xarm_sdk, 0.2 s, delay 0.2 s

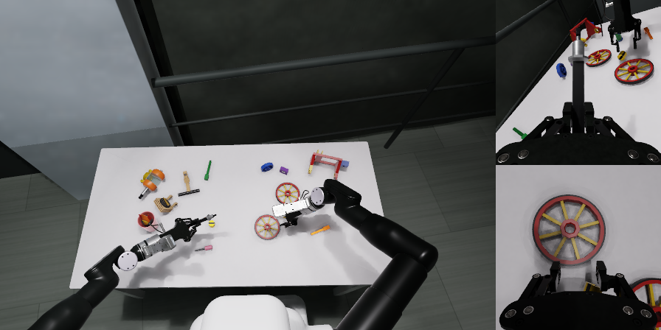R 433 -159 59, 1 50 -87, 98 16 10, 40. L 400 165 168, 50 -83 -25, -83 -38 -42, 12. Camera 50 -2 1277, 46 -3 -89, -6 -100 0
right.set_servo_cartesian([433.3, -159.2, 59.1, 173.3, -29.3, 102.9])
right.set_gripper_position(501)
left.set_servo_cartesian([400.4, 164.8, 168.1, -121.0, -61.0, -121.1])
left.set_gripper_position(150)

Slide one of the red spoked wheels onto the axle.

right.set_servo_cartesian([424.6, -124.8, 74.0, 177.4, -18.2, 112.2])
right.set_gripper_position(506)
left.set_servo_cartesian([400.5, 163.4, 169.4, -120.7, -61.1, -121.5])
left.set_gripper_position(0)
